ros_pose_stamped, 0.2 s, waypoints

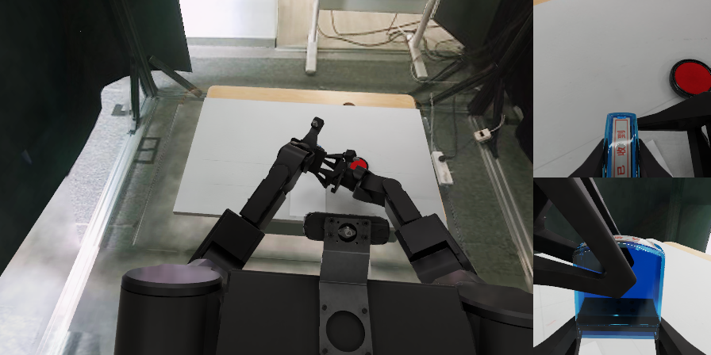R 549 -28 80, 47 88 1, 88 -47 0, 48. L 551 -17 121, 67 -37 -64, -48 -88 0, 18. Camera -94 75 886, 58 4 -81, 7 -100 0
right_pose: {position: {x: 0.5492, y: -0.0283, z: 0.0798}, orientation: {x: -0.604, y: -0.360, z: -0.608, w: 0.367}}
right_gripper: {position: 0.0477}
left_pose: {position: {x: 0.5510, y: -0.0171, z: 0.1211}, orientation: {x: 0.879, y: -0.222, z: 0.408, w: 0.106}}
left_gripper: {position: 0.0184}

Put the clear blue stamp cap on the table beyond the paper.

right_pose: {position: {x: 0.5483, y: -0.0298, z: 0.0728}, orientation: {x: -0.607, y: -0.358, z: -0.609, w: 0.364}}
right_gripper: {position: 0.0052}
left_pose: {position: {x: 0.5520, y: -0.0171, z: 0.1360}, orientation: {x: 0.878, y: -0.222, z: 0.411, w: 0.106}}
left_gripper: {position: 0.0000}
